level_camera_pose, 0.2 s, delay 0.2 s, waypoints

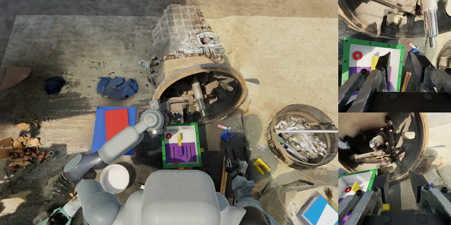R 287 1297 324, -12 32 94, 98 21 6, 34. L 38 1255 480, 38 85 36, 87 -46 17, 34. Camera 1583, -1 93 38, 100 1 0
R572824331488532594598521506034 L509814370538585536587454517034

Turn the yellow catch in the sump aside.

L512818368532588536591461515034
